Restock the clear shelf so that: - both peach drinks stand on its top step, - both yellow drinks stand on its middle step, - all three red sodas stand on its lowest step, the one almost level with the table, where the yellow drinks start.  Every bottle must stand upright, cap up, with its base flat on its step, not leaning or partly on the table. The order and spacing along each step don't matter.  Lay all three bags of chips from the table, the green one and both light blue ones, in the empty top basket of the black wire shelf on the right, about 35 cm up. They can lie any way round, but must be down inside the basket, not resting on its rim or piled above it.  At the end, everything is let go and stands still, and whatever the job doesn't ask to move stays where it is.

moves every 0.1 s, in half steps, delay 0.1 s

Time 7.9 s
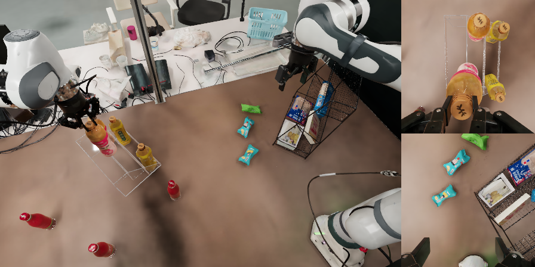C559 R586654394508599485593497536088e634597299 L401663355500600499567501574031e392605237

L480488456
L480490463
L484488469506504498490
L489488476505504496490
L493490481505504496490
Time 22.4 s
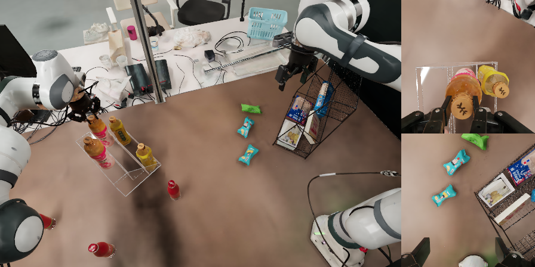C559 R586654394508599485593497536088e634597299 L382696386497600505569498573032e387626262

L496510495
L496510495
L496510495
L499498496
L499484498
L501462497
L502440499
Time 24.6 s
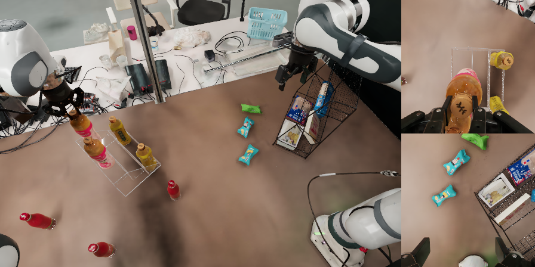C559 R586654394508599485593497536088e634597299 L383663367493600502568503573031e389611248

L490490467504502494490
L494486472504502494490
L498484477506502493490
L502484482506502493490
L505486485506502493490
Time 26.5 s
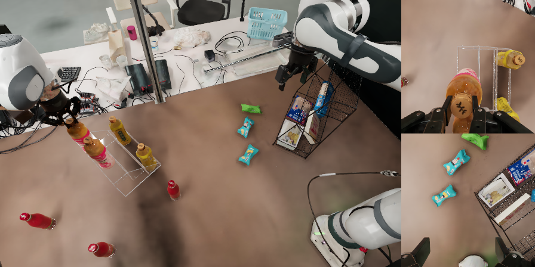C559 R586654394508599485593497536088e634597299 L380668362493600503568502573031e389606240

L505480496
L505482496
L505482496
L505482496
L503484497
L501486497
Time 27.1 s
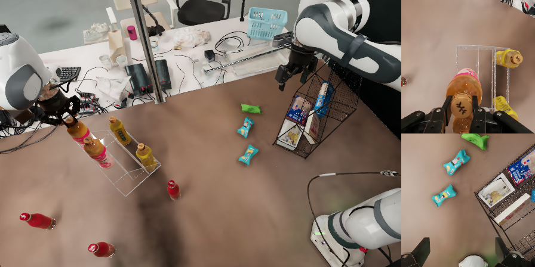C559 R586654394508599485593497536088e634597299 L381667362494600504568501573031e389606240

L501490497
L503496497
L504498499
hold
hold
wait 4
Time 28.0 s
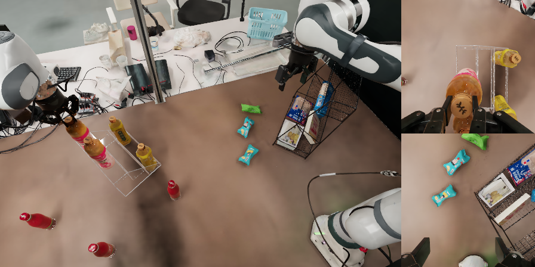C559 R586654394508599485593497536088e634597299 L381665362495600505569500573031e389606239

hold
hold
hold
hold
hold
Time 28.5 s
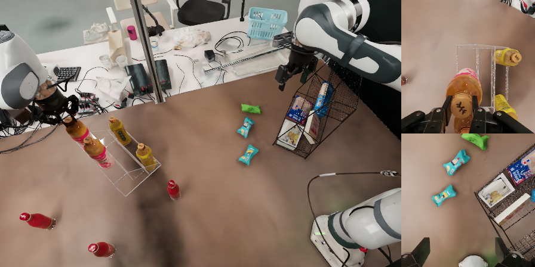C559 R586654394508599485593497536088e634597299 L381665362495600504569500573031e389606239

L501506504
L502514506
L502520506
L502524506
L500526506
L500528506
L501530508
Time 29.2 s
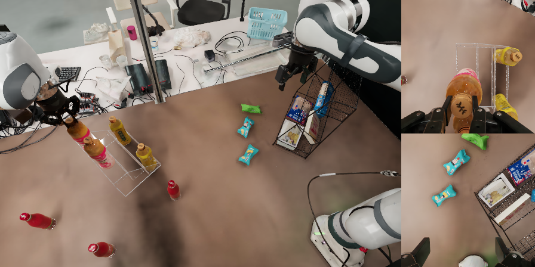C559 R586654394508599485593497536088e634597299 L381666361495600503569501573031e389606240

L501526508
L500528511
L499528509
L499526509
L499528509
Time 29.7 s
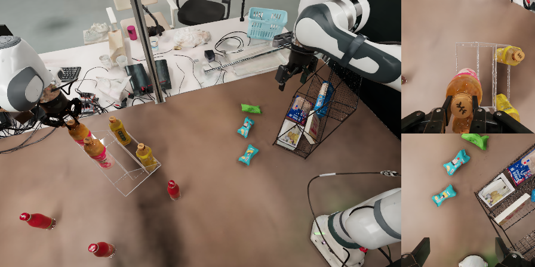C559 R586654394508599485593497536088e634597299 L381669361495600503569501572031e389606240

L499530509
L499526509
L498528507
L498528507
L496526508
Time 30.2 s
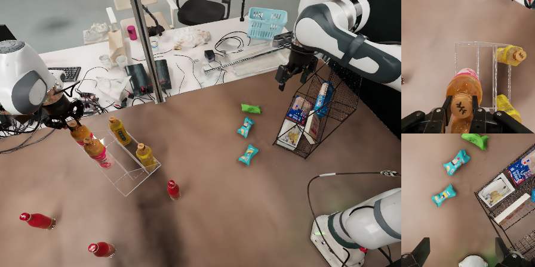C559 R586654394508599485593497536088e634597299 L382672362495600502569501572031e389606240

L496528506
L496528506
L496526506
L495526504
L495526504
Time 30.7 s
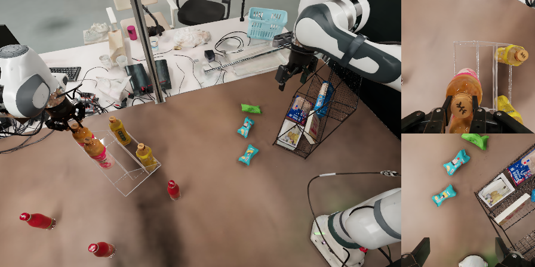C559 R586654394508599485593497536088e634597299 L382676362496600502569501572031e389606240

L495522504
L495518504
L495514504
L495514504
L496514501
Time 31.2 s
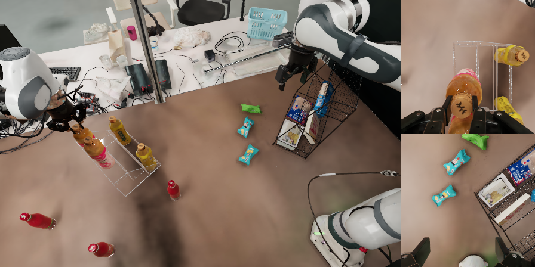C559 R586654394508599485593497536088e634597299 L382677362496600503569501572031e389606240

L497514499
L499512496
L499512498
L499512498
L497512499
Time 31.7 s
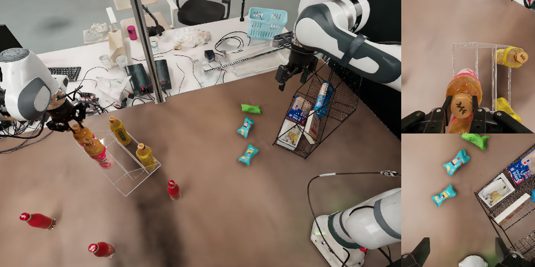C559 R586654394508599485593497536088e634597299 L381677362495600504569500572031e389606239

L497512499
L499512498
L499512498
L499512498
L499512498
L499512498
L499512498
L497512499
L497512499
L497512499
L498512501
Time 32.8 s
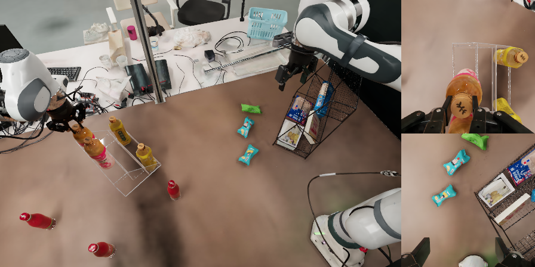C559 R586654394508599485593497536088e634597299 L381677362495600505569500572031e389605238

L498512501
L498512501500498500526
L498512501500498500526
L498512501500498500526
L499510498498498501519
L501502497498498501508
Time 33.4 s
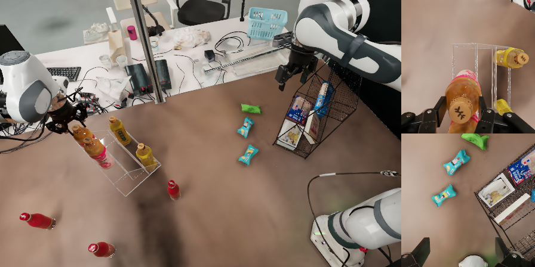C559 R586654394508599485593497536088e634597299 L381679362495600505569499573053e389605238

L502496499
L503494501
L503494501
L502494499
L502494499
L502494499
L500494500
L500480500
L500468500
L503444503
L506424504
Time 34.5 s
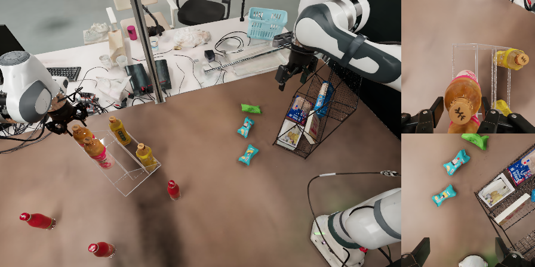C559 R586654394508599485593497536088e634597299 L381678363495600506568499573057e389605239

L518430525
L528446547499502503500
L538476573
L543502593500500506500
L534516592498500507500
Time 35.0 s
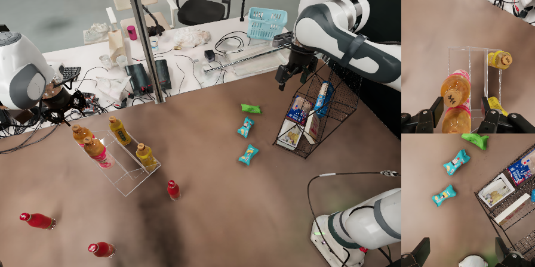C559 R586654394508599485593497536088e634597299 L385666367496600508568497573057e389608242

L527540586497500510500
L520554578497500510500
L511548560499500509500
L509556552499500509500
L508560550502500510500
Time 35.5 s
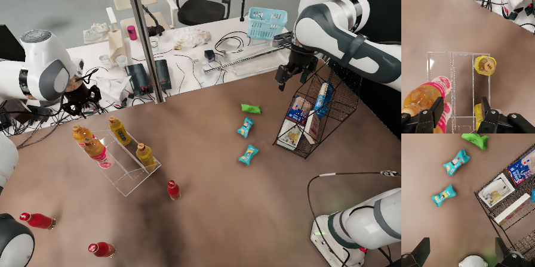C559 R586654394508599485593497536088e634597299 L392674380495600508569498573056e391618255

L510568556504500511500
L506552545502500510500
L508558546502500510500
L508562550503500509500
L507568555504500511500
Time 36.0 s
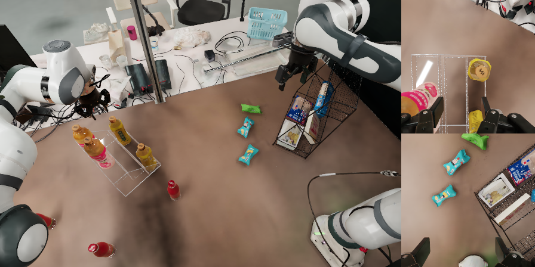C559 R586654394508599485593497536088e634597299 L395686387493599509569498573056e392624261

L504556545503500509500
L503552542503500509500
L501546536503498509500
L497540533503498509500
L496536529502500510500
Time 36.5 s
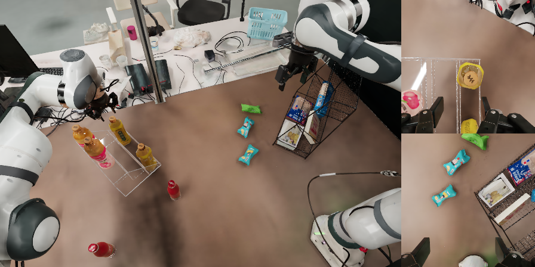C559 R586654394508599485593497536088e634597299 L398697393493599510568497573056e394630266

L494530525502500510500
L494524524501500508500
L492522520501500508500
L492520518501500508500
L493522515501500508500
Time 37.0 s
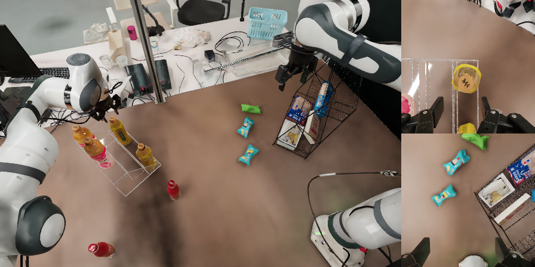C559 R586654394508599485593497536088e634597299 L398702395493599510568498573056e394633268

L493522515501500508500
L492520514501500508500
L492514512501500508500
L492508512501500508500
L492506512501500508500
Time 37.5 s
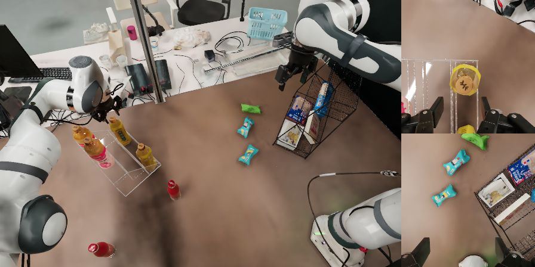C559 R586654394508599485593497536088e634597299 L398705395493599510568498573056e394634269

L491504510501500508500
L491504510501500508500
L491504510501500508500
L491504510501500508500
L491504510501500508500
L493504511501500508500
L496504508
L500502504
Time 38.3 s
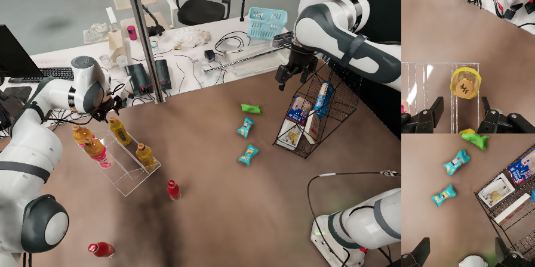C559 R586654394508599485593497536088e634597299 L398705396490599511568499573056e395635269

hold
L496498500
L495498498
L495500498
L496500495
L497500497
L497500497
L497500497
L496500495
L496500495
L498500494
L498500494
L499500496
L499500496
L489504506502500506500
L480508516505500509500
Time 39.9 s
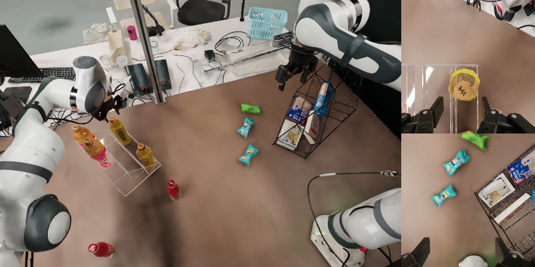C559 R586654394508599485593497536088e634597299 L397705397489599511568499573056e395636270

L479528518508500510500
L484546519507500508500
L491554510504500505500
L494556500
L496542495
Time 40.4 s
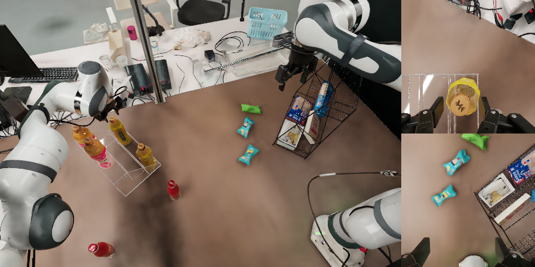C559 R586654394508599485593497536088e634597299 L395711401484598515568500573056e395638271

L497528492
L497514492500500500460
L497504492500500500460
L497500492500500500460
L497500492500500500460
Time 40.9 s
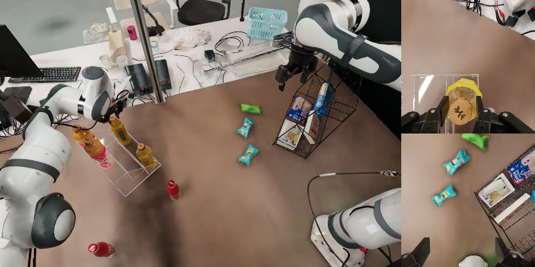C559 R586654394508599485593497536088e634597299 L394716401484598515568500573039e395639271

L497500492500500500464
L497500492500500500464
L499500492500500500464
L499500492
L499500492
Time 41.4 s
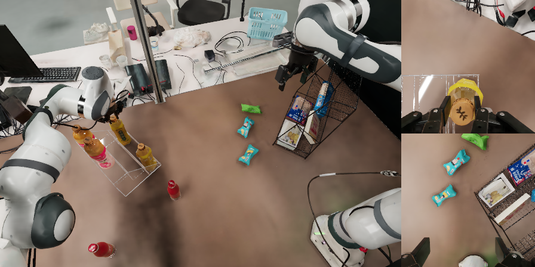C559 R586654394508599485593497536088e634597299 L394716401484598515568500573036e395639271

L498500494
L498500494
L498488494
L500474496
L501452497
L501432497
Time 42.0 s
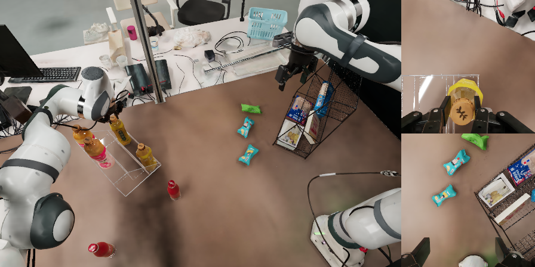C559 R586654394508599485593497536088e634597299 L394715401484597515568500573036e396638271

L504402500504486499490
L510376503508476499468
L514354508512466498470
L518338508516460498470
L515346505516466496470
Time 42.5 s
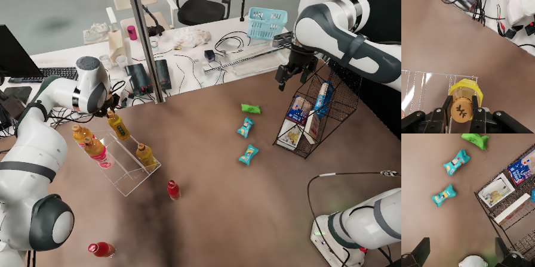C559 R586654394508599485593497536088e634597299 L394701401482597517558497581030e396637270

L509362501514472497490
L488394479505482496490
L468420461497488497490
L451446441490494497490
L447460432488496496490
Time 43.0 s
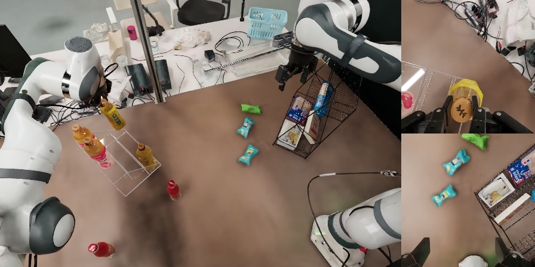C559 R586654394508599485593497536088e634597299 L393683400478596520546492589030e398634268

L451470431488500496490
L466474438490502495490
L477482444489504493490
L487486454492506495490
L490490461493508494490
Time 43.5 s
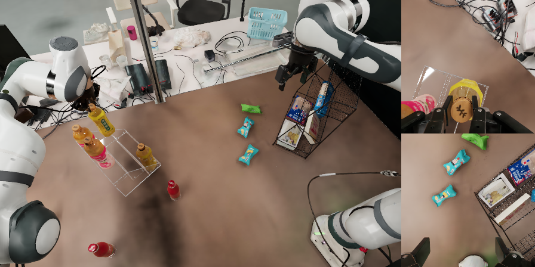C559 R586654394508599485593497536088e634597299 L384681392477596513542498591030e395627263

L493492469495508493490
L493488475497508492490
L498488482497508492490
L500488487497510492490
L503490490499510492490
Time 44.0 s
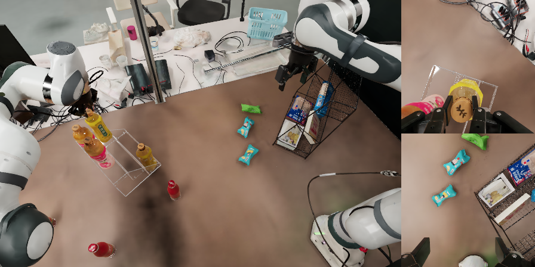C559 R586654394508599485593497536088e634597299 L381684387476597509541501591030e394623261

L505490492499508492490
L506484493501508491490
L507478495501508491490
L509474497502508493490
L509472497502508493490
